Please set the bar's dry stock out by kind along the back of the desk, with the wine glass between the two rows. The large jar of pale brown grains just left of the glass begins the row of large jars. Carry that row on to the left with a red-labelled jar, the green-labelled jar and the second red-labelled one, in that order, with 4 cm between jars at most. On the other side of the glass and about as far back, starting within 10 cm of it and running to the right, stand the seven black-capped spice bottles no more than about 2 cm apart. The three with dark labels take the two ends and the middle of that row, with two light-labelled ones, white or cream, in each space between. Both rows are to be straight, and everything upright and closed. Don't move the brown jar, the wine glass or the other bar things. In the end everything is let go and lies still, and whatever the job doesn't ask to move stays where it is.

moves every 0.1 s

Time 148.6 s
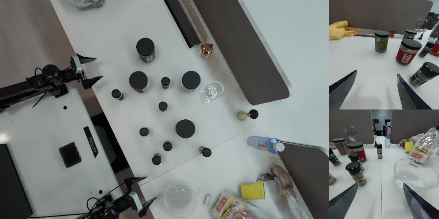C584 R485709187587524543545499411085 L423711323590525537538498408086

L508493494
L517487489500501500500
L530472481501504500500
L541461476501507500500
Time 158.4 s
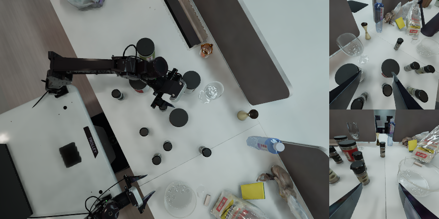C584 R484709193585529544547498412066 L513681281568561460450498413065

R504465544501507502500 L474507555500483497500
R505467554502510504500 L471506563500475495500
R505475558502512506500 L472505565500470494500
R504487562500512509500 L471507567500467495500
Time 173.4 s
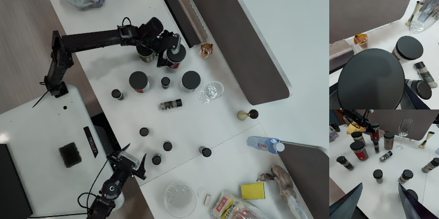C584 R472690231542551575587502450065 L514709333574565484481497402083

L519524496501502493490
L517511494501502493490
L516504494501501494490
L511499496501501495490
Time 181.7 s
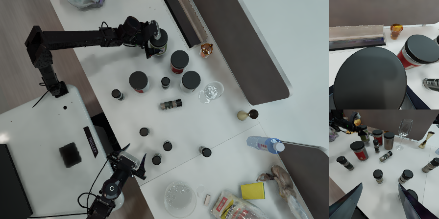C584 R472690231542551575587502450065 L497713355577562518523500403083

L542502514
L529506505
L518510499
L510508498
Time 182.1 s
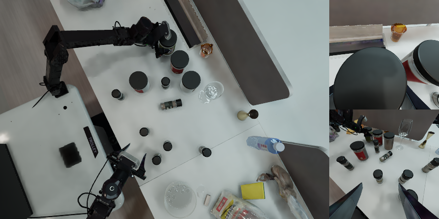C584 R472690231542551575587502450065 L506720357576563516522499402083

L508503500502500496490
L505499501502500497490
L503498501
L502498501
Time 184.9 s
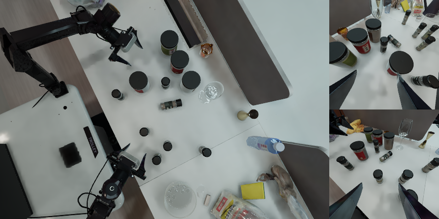C584 R472690231542551575587502450065 L467698327565560454443499418085

L461517458499527500500
L479518470499517499500
L494517478498511499500
L501510487498505499500
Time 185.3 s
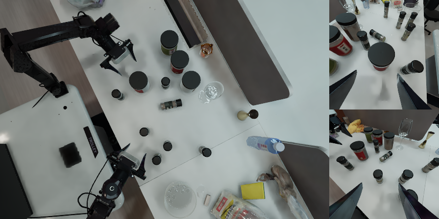C584 R472690231542551575587502450065 L459703318555560442428500431085

L501505494498502499500
L500502496
L500501497497501500500
L499501497497501501500
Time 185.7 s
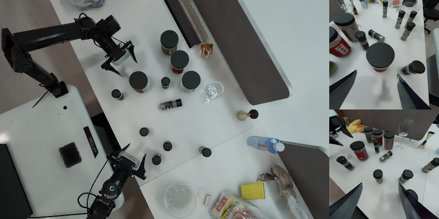C584 R472690231542551575587502450065 L459704316555560442427501432085

L499501497497501501500
L499501498
hold
hold
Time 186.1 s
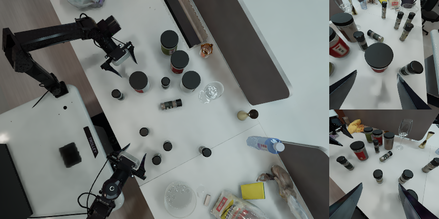C584 R472690231542551575587502450065 L459704316554559440426499432085

hold
hold
hold
L505509495
L510518491
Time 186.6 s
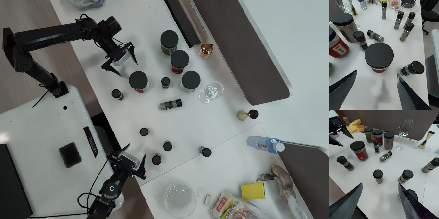C584 R472690231542551575587502450065 L460706315554559440426499433085

L515525486
L518525484
L520523484
L520522484
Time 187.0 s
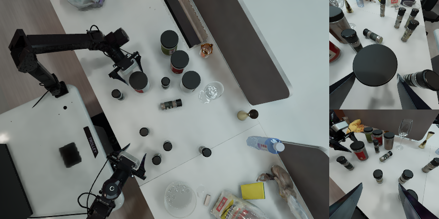C584 R472690231542551575587502450065 L466715307553558438425498434085

L517517488
L513514491502497501500
L507508496
L504505501
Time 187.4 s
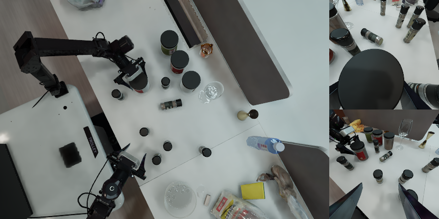C584 R472690231542551575587502450065 L470718303554558439426498433086

L501503503
L501503503
L501503502
L501503502
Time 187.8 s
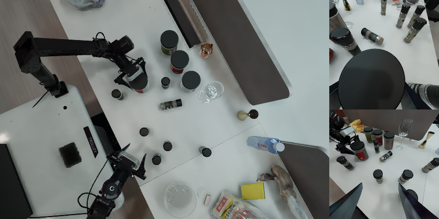C584 R472690231542551575587502450065 L470718304554559440426498432086

L501502502
hold
hold
hold
L500501501500500500460
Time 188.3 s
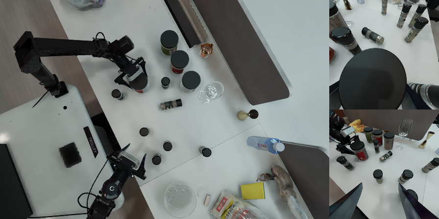C584 R472690231542551575587502450065 L470719304554559440427498432084

L500501501500500500460
L500501500500500500460
L500501500500500500460
L500501500500500499460
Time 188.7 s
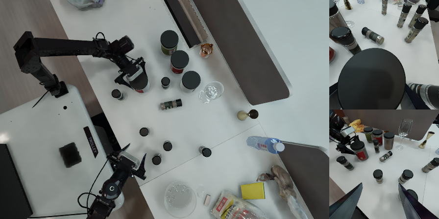C584 R472690231542551575587502450065 L470719304554559440427498432083

L499491502
L499481504
L500476518500495500490
L504472531499491498490
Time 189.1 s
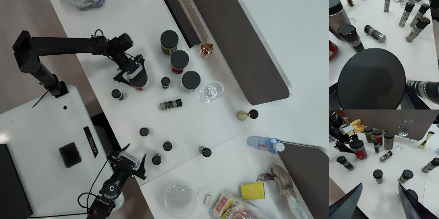C584 R472690231542551575587502450065 L469718306554562442429497430083

L509473546499486496490
L511476553498482496490
L511481557498478497490
L513483558499475496490
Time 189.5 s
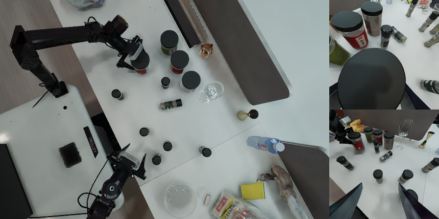C584 R472690231542551575587502450065 L473713330567563461451498413083

L513483559499473496490
L513481560499472495490
L512481562500472495490
L512481563501472495490
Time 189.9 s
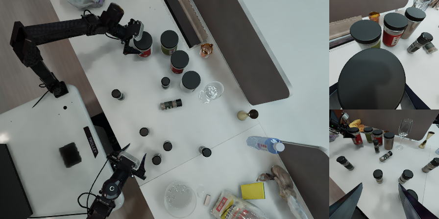C584 R472690231542551575587502450065 L477712353576564488487498401083

L515482562501473495490
L518483562501474495490
L528486555502478494490
L535489549502481494490
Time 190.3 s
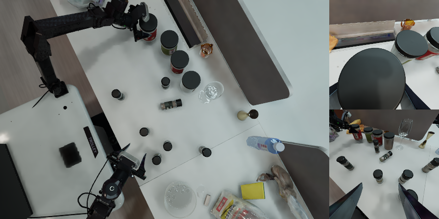C584 R472690231542551575587502450065 L484713375575564514519499402083

L535494534502486495490
L531497520502490495490
L523499507502496494490
L517498503503499494490
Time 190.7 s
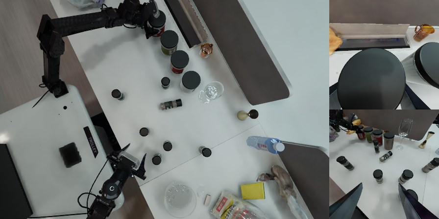C584 R472690231542551575587502450065 L492719381573565522530499405083

L512496501503500495490
L507498502502500496490
L504498501
L503497501
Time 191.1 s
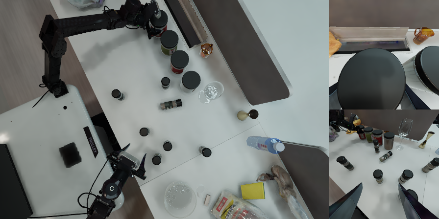C584 R472690231542551575587502450065 L495719382576561524530499405083

L502497500
L501497500
L501497500
L501497500
L501497500
L501497500
L501497500
L501498500
L501498500
L501498500
L501498500
L501498500
L501498500
L501498500
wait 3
L501499500500500500514
L501499500500500500505
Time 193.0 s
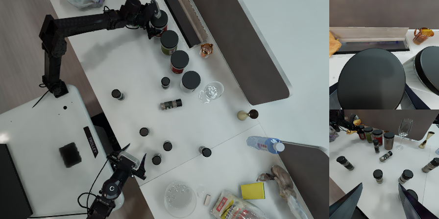C584 R472690231542551575587502450065 L495719382576560524530499405084

hold
L498502499
L497504499
L497504499
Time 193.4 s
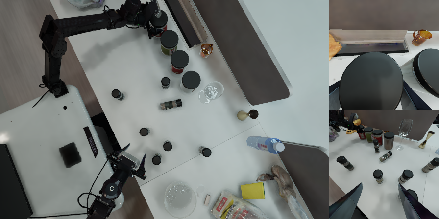C584 R472690231542551575587502450065 L496718382577559523530499404085

L487496496
L478488493
L470474491
L466465490499500500500
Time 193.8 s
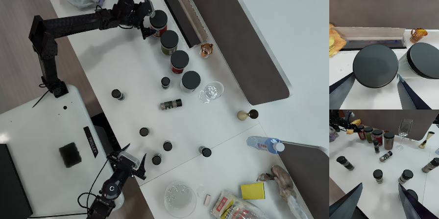C584 R472690231542551575587502450065 L489714379576561524531499405086

L473467475497501502500
L481474461495502504500
L492486441493502507500
L499494430492502509500
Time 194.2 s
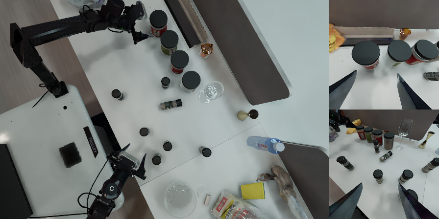C584 R472690231542551575587502450065 L481701363573565518528495404086

L503501427493501510500
L504504429493500511500
L504507430494499512500
L505507431495499512500
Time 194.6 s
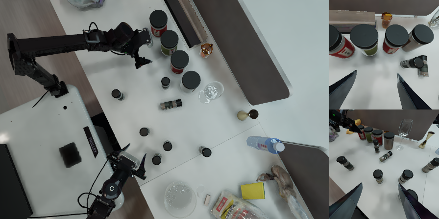C584 R472690231542551575587502450065 L483703333564576510525492404086

L506506431497499511500
L507508432499499511500
L508513433500499511500
L508516434501499511500
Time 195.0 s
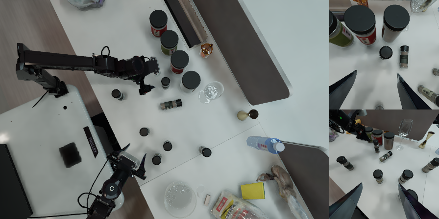C584 R472690231542551575587502450065 L487705304555583507523493403086

L510520437503499509500
L512524439504498508500
L514530452504498507500
L514533463503498505500
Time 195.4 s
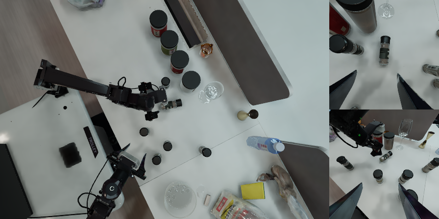C584 R472690231542551575587502450065 L492714280547588509521498402086

L512530483503498503500
L510526497503498502500
L507513504502498500500
L503504505
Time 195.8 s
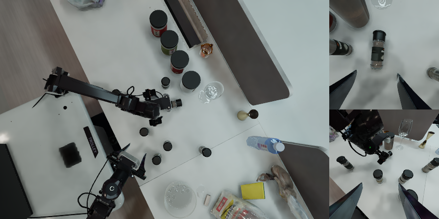C584 R472690231542551575587502450065 L495723276545589510522500402086

L501500504
L500500504
L500500504
L500500504
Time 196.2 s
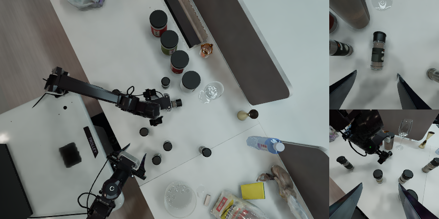C584 R472690231542551575587502450065 L495722277546588511522501402086

L500501504
L499501502
hold
hold
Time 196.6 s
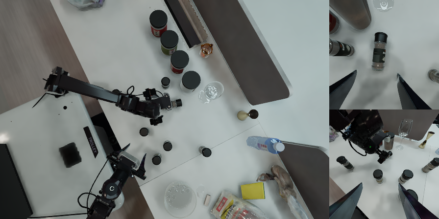C584 R472690231542551575587502450065 L496722277546588512523501403086

hold
L503508501501499500475
L507515501501499500475
L511521502500499500486
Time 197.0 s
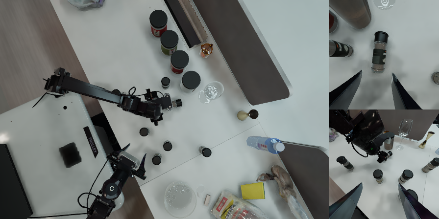C584 R472690231542551575587502450065 L496726278545588513524503403062

L514521502
L515517502
L514514501
L511511500
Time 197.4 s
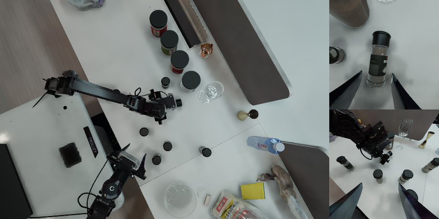C584 R472690231542551575587502450065 L500734279544589514525503403061

L508509499
L506504498
L504500498
L503498498
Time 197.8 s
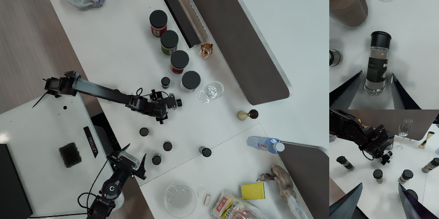C584 R472690231542551575587502450065 L502736279544588514526503403061

L503499498
L503499498
L503499498
L502499498
hold
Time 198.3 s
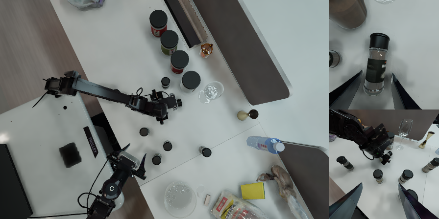C584 R472690231542551575587502450065 L502735279545588513525502403061

hold
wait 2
L500500500500499500460
L500500500500499500460
L499500500500499500460
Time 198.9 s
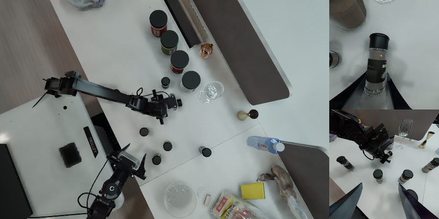C584 R472690231542551575587502450065 L502735279545588513525502403038

L499500501500499500463
L499500501501500500463
L499500501501500500463
L497488501501500501490
L495476501501501501490
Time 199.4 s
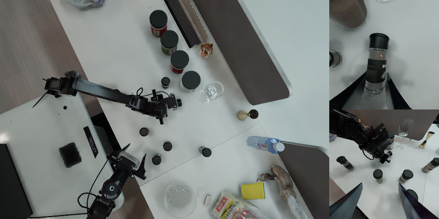C584 R472690231542551575587502450065 L501734279543589513525503403038

L490463504502510505490
L489453506502519506490
L486456507501525507490
L484464510501526508490
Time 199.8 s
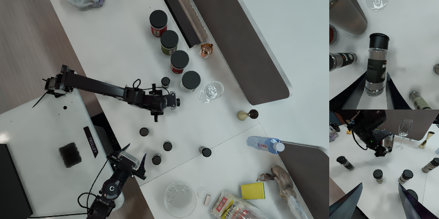C584 R472690231542551575587502450065 L497721281538592506503505400038

L482474509501526508490
L481478509500526506490
L481482511498526504490
L482485514497527503490
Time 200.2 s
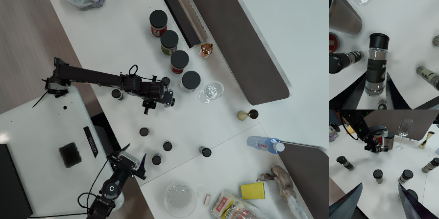C584 R472690231542551575587502450065 L490714286530595495473504404038

L482491515497527501490
L481497514496527501490
L482501512495527499490
L483503510494526498490
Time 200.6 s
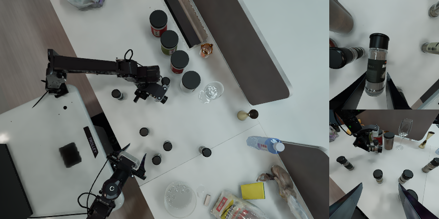C584 R472690231542551575587502450065 L483716294523596483445498417038

L485507507494525496490
L487510504493525494490
L490516500492525492490
L492520498491525491490
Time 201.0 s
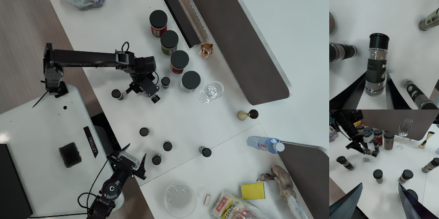C584 R472690231542551575587502450065 L476723298519593470424495436038

L494521496492522491490
L496521495492519491490
L499519494493514492490
L501517494494510494490
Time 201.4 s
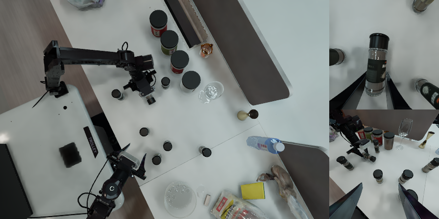C584 R472690231542551575587502450065 L474731298519590462413498451038

L502511494495506496490
L502507493495503497490
L501502494496502498490
L500501495497501499490
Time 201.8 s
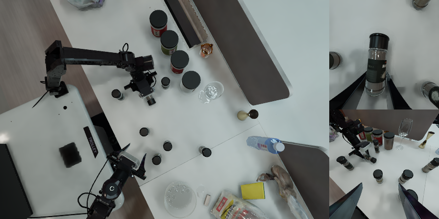C584 R472690231542551575587502450065 L474735298521589458411500455038

L499500496
L499500496
L498500496
L498500496
